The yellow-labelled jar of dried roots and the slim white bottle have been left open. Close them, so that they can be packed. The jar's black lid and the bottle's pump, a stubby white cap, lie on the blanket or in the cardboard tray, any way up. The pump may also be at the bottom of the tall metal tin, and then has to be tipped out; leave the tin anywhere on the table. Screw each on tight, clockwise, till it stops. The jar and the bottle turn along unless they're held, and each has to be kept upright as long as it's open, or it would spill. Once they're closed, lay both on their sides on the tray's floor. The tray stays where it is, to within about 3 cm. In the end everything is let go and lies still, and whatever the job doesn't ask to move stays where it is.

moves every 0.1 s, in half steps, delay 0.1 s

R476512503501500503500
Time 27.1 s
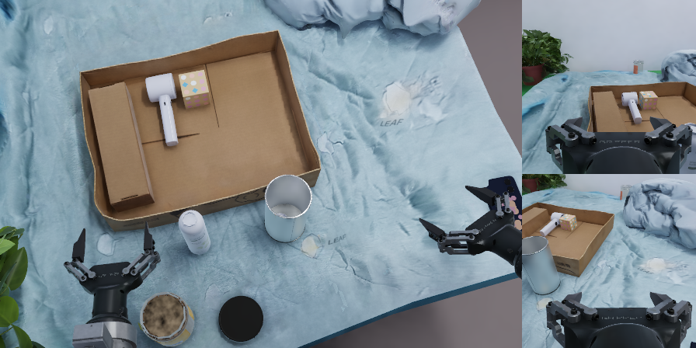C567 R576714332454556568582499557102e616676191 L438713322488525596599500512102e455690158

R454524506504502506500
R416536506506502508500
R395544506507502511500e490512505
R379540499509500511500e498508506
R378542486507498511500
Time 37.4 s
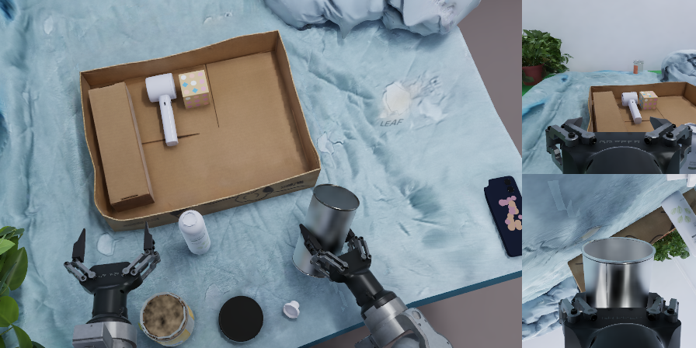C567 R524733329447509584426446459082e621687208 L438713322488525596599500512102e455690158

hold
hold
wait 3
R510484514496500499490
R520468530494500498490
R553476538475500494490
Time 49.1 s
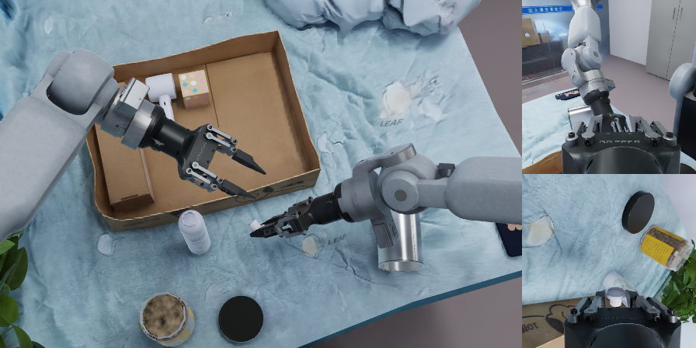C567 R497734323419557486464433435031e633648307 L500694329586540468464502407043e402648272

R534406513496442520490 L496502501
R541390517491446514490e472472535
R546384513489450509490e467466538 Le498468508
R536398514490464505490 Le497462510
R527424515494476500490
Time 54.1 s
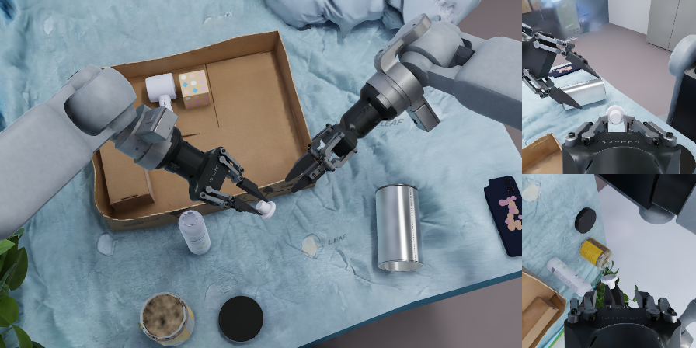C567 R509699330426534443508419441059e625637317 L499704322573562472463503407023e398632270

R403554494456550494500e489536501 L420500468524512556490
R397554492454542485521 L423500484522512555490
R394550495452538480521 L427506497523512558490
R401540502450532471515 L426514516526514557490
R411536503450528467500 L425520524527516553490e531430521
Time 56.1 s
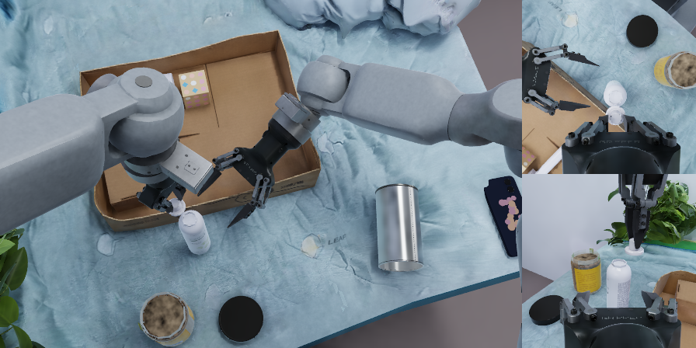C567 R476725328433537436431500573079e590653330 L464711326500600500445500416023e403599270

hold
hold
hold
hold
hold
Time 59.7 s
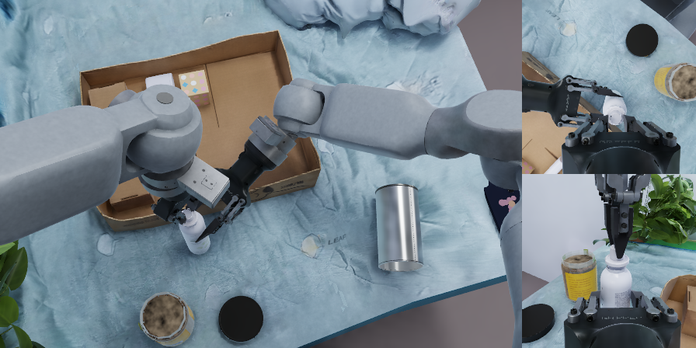C567 R466730321432537436431500573044e584658330 L469713322500600500445500417023e405599272

L500514500
L497514501
L498510499
L498508499
L498506499
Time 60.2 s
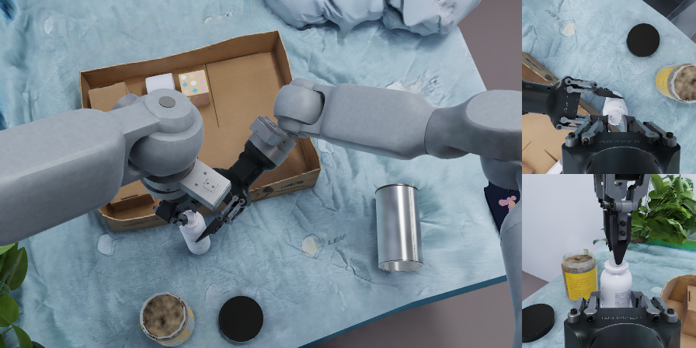C567 R466730321432537436431500573044e584658330 L470715322501600500445500417023e405600273

L498506499
L498506499
L498506499
L498506499
L498506499
L498506499
L498506499
L498506499
L498506499
L498506499
L498506499
L498506499
L498500499499488502490
L498494499499478502490
L498494499500486500490
hold
L500498500500546500490
L500498500500592500490
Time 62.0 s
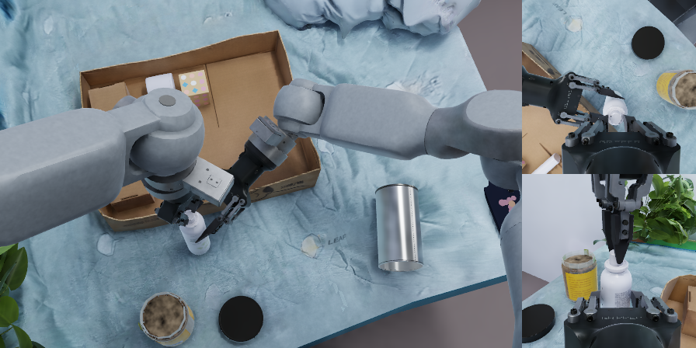C567 R466730320432536436431500573044e584658329 L470715322500600500447500415023e405600273

L498502499500576500490
L498506499500546500490
L500504500500568500504
L500502500500598500490
L500502500500608500493e483528494
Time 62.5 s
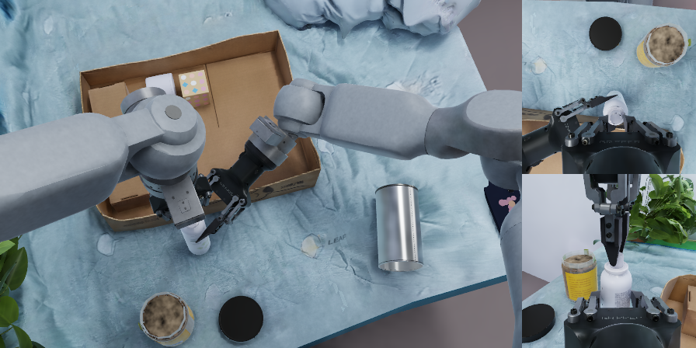C567 R466730320432537436431500573044e584658329 L469716322500600500404500471023e406598273

L500502500500608500493e477540493
L502502501500608500493
L503502499500606500490
R496500494 L491502489497626503490e648318510
R490498486 L480502477492648506490e613374501
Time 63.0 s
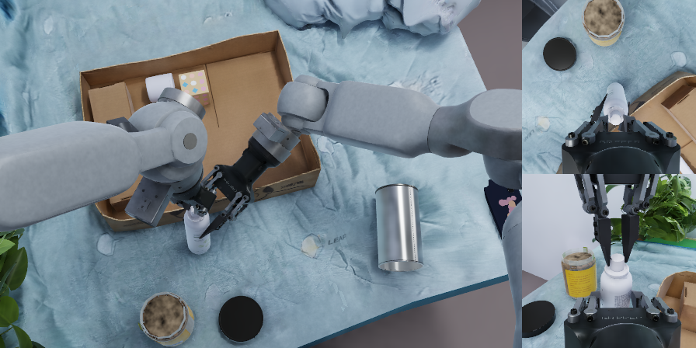C567 R468731323432537437432500573044e585658330 L472716325501600504413499549023e412589274

R488498484 L476500469491664508490e597406500
R489496482 L475500467491676510490e580428501
R490496480 L469500460489686515490e563450501
R490496480 L466502455488690517490e546466502
R490496480 L464502457489690520490e528482503
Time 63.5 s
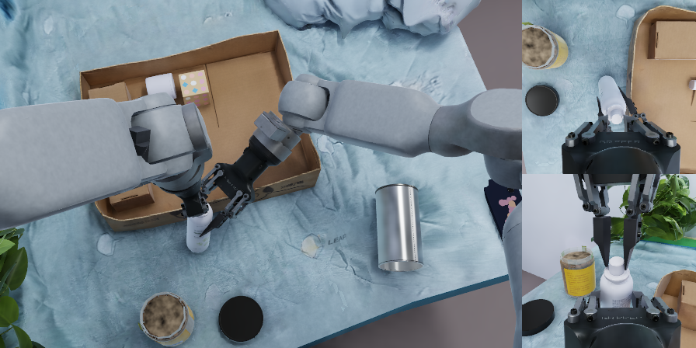C567 R468731323432538438432500574044e585657330 L473716328505600507481494598024e425575274

R489498482 L462504460492684518490e513494504
R492498485 L467504466493624517514
R495498490 L472504476492560510511
L484504491496512505508e494506500
R503500505 L494502500e487508500
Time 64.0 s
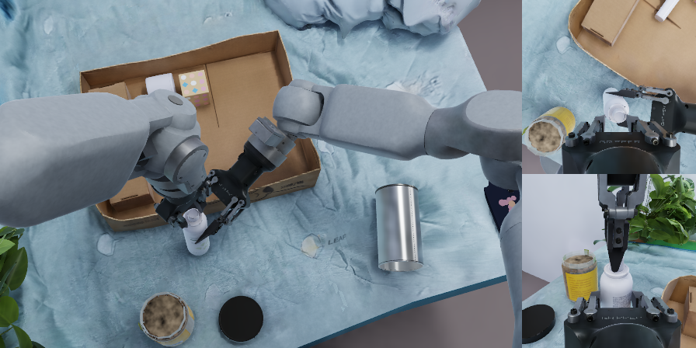C567 R466730320432536436431500573044e584658329 L470716322500600500567499574034e430573274

R503500505
R501500504
R501500504
L496500499500454500500
L498500499500408500500
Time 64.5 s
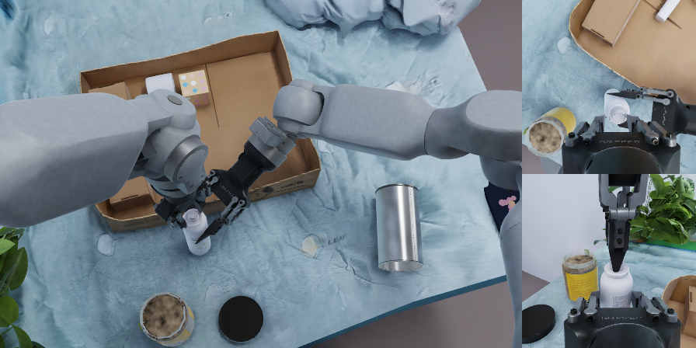C567 R466730320432536436431500573044e584658329 L469716323500600500562500579034e428574274

L499500497500392500500
L503500497500392500500e459530495
L505500497500440500482e470524496
L508500501501488498482
L507500498501502498487
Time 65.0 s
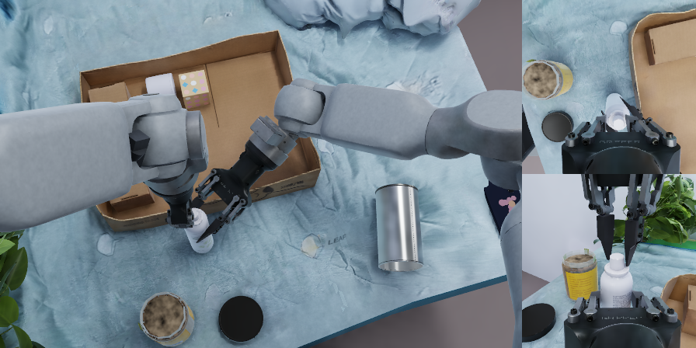C567 R466730320433537436431500573044e584658329 L468717323499600501492499600025e422578274

L508500494499500497495
L508500494
L508500494
L508500494499500497506
L508500494498548499500
L508500496498594499500
L508500494498610499500
L508500490496608499500
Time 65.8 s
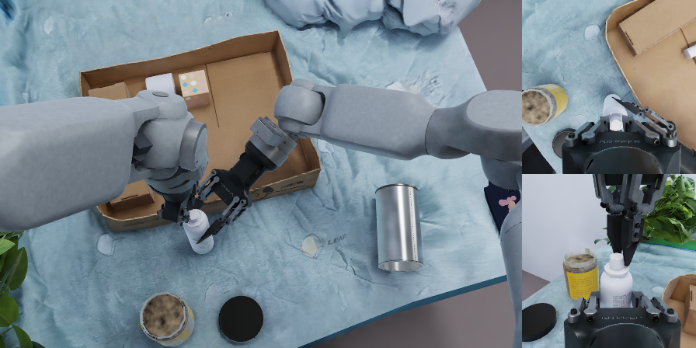C567 R466731320433537436431500572044e584658329 L468716324499600502535498594019e424576274

R497498503 L508500488496562499500e497504501
R497498503 L506502487496516499500e489508501
R498498506 L506504487
R498498506 L506504489
R499498508 L506504489
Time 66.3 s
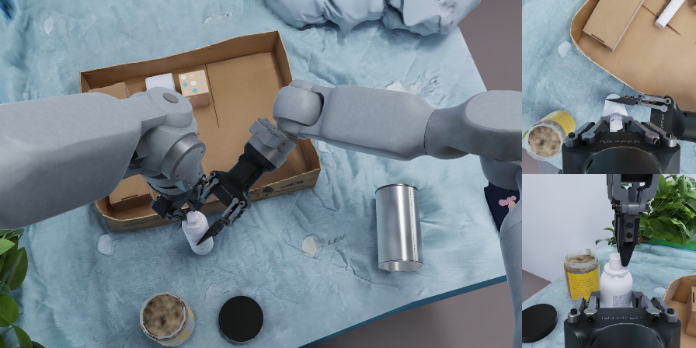C567 R466731319433537435431501572044e584658329 L468716324499600502566499575018e425576274

R499498508 L506504489
R498498508 L506504489
R498498508 L508504490
R499498508 L508504490
R499498508 L506504489
R498498508 L506504489
R498498508 L506504489
R499498508 L506504489
R499498508 L506504489496502499532
R498498508 L506504489496502499532
R500498506 L506502494498502499524
L500498506502500501507
R499498496 L499498508
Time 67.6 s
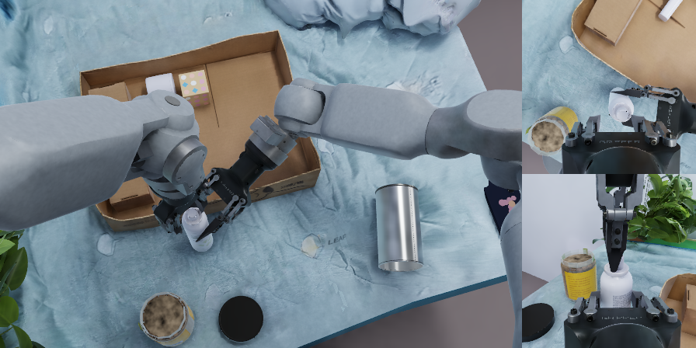C567 R466731321432537437432500573044e584658329 L469717321500600499567501574049e425576274

R500500494 L498498506
R500500494 L498498506
R499500496 L498498506
R499500496 L501470504
L501440503
L547446477498484487500
L586472448495470477500e469504477
R497476495504498501490 L606502431491464476500
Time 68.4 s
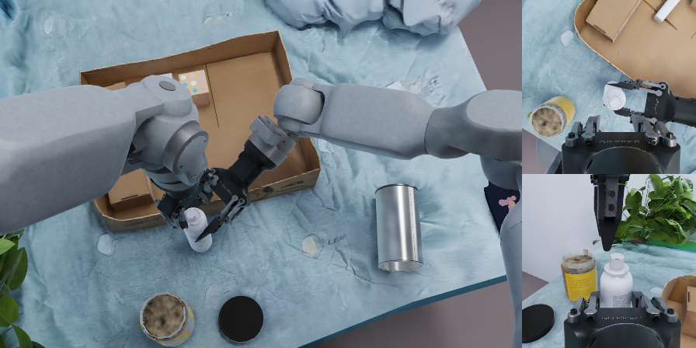C567 R466730321432536436431500573044e584657330 L475708320505600500560497580049e423573270

R493448489507494504490 L614518428489462475500
R474434469523480520490 L614532426488458479540
R458442449538470533490 L611538429487454483540
R456442442543466537490e486492504 L592552431487446487540
R464438448543466535490e491494503 L574562434486440491523
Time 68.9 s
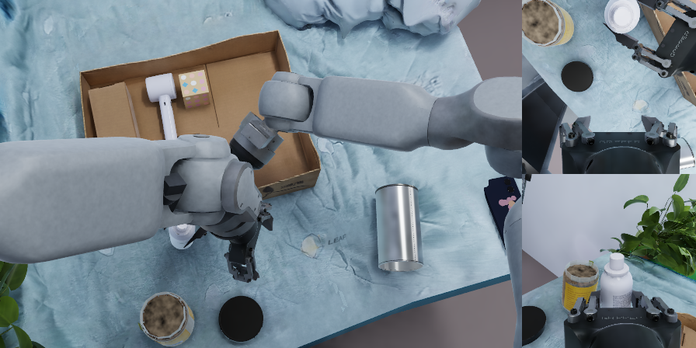C567 R461719313437540433423475559044e584652332 L503714305524597499521496598085e419582275

R477436480549470531490 L530568438485438499511
R490438499555472524490 L495570450486438504500e501552530
R506460546560478515490 L464566457487440513500e514524521
R517486579563484508490e520474502 L443566461489440520500
R527518605558492498490e517494499 L435558460488440524500
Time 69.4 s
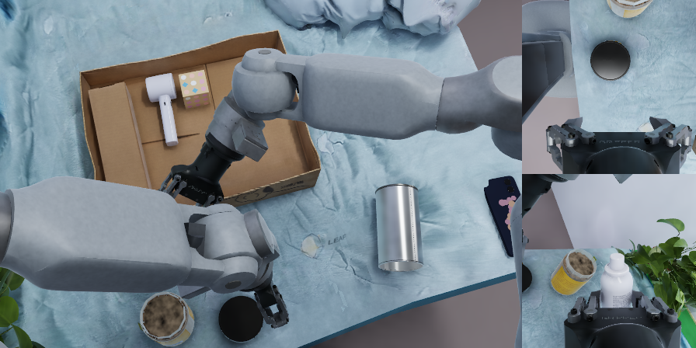C567 R459709315444559442421441516044e585644333 L504731294520598503463505593101e419597284

R528532610552496496490 L434554458489440526500e533516528
R533550612547498490490 L447540468493454523500e536508526
R536550615544500487490 L456528473494466519500
R539552614541500484490 L479514487497482510500
R541552614539500483490e494506500 L495506496
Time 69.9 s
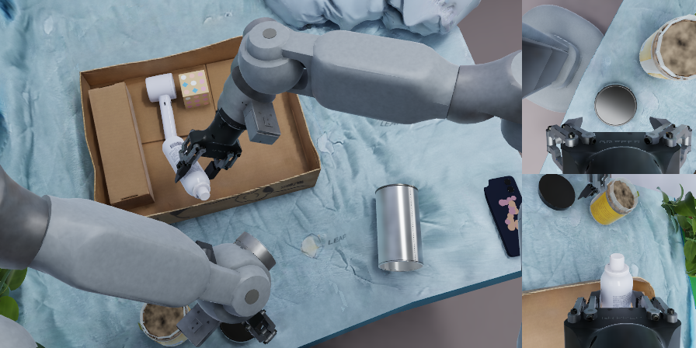C567 R467720343452584473416448486044e587641334 L491741286500600500427500569101e424602289

R545550613540502481490e492508499 Le486514498
R548550610538504479490 Le484516497
R554550606537502476490
R557548609540504475490
R562544613542506474490
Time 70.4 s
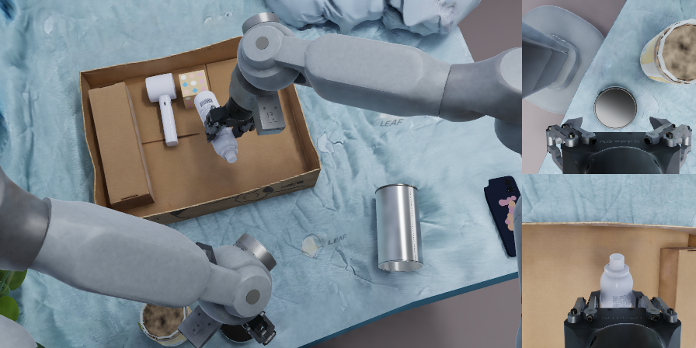C567 R480733371469595506408472472044e584641334 L490742286500600500426500568101e423603289

R564542607541504471490
R554534587533504477490
R543526569527504481490
R526516536514502490490
R510508509 Le492508498
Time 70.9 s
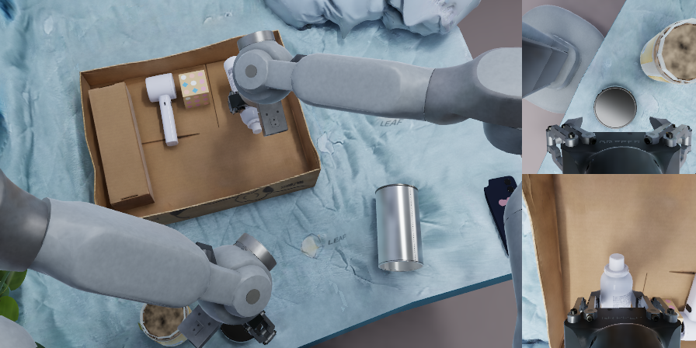C567 R492741392488593534404499471044e580642334 L490742286500600500426500568101e423604289

R503500505 Le492506498
R503500505
R503500505
R501500504
R501500504
hold
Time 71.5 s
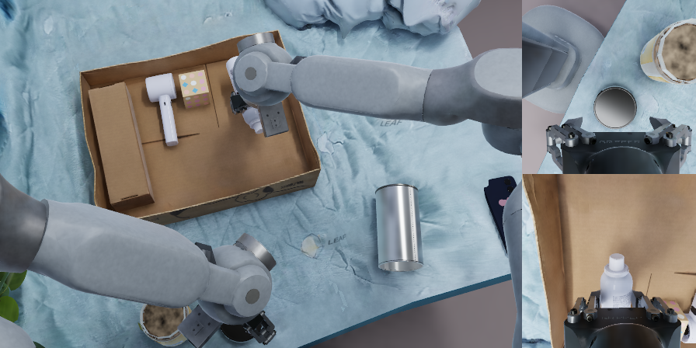C567 R493741393489593535404500471044e580642334 L490742286500600500426500568101e423605289

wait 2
R500520500 L498524499
R500540500 L496548499
R504554495 L496558494
R503554497 L497556495
R503536499 L497542497e489550503
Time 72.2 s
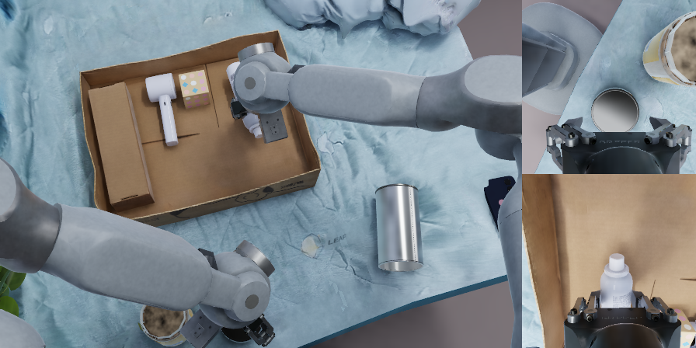C567 R493749393489593535404500471044e578645334 L490750286500600500427500568101e423611291

R503524499 L497528497e484540497
R502512501 L500514500
R501510498 L500506500
R503508497
R503506497
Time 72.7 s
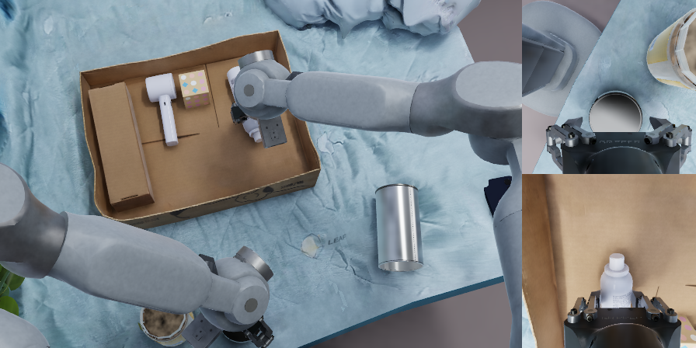C567 R493752394489593535404500471044e577647334 L490755285500600500427500568101e422618291

R503504497500500500523 L500502500500500500469
R503504497500500500523 L500502500500500500469
R501504496500500500521 L500500500500500500476
R501504496498500499507 L500500500500500500488
R501504496 L500500500500500500488
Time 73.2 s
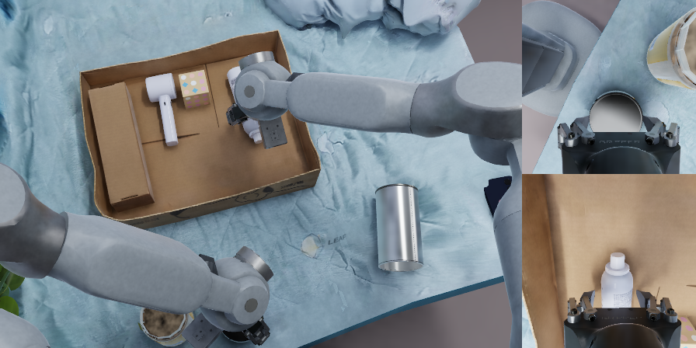C567 R493753393489593535404500471065e577647334 L490755286500600500427500568082e422618291

R500502500 L500500500500500500488
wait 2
R503474490
R506448481
R502404480e541470503 L498472499
R499380479501500503500e544462502 L499444497498498499490e480464483
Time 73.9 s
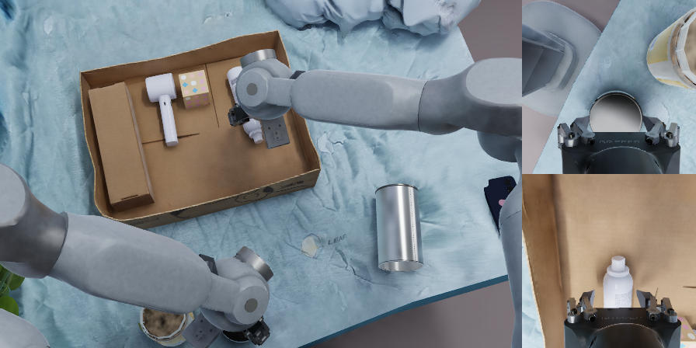C567 R495747390490593534404501472065e581645334 L490755285499600500426500568082e421617290

R489398444482506515500 L485410487487484500490e467432466
R487426410465510524500 L473392474476472503490
R495452393458514526536 L466386476475460505490
R494460389457516528536 L462392473472450508490
R492470382455518528527e562532476 L459404476475446511490
